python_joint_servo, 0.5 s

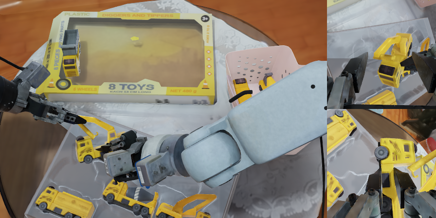R joints 43 66 -106 114 61 -14 23, 475 95 139, 50 61 -62, 79 -3 61, 16. L joints -55 -56 123 -72 -106 24 58, 542 126 201, -6 -66 -74, -75 -47 47, 60. Camera 99 71 931, 48 -15 -86, -30 -95 0
right.servo_j([0.746, 1.154, -1.849, 1.989, 1.058, -0.249, 0.401])
right.gripper.move(0.016)
left.servo_j([-0.961, -0.986, 2.147, -1.262, -1.841, 0.421, 1.008])
left.gripper.move(0.060)

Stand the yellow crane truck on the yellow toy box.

right.servo_j([0.815, 1.092, -2.002, 2.017, 0.735, -0.138, 0.427])
right.gripper.move(0.000)
left.servo_j([-0.959, -0.972, 2.159, -1.248, -1.786, 0.387, 1.139])
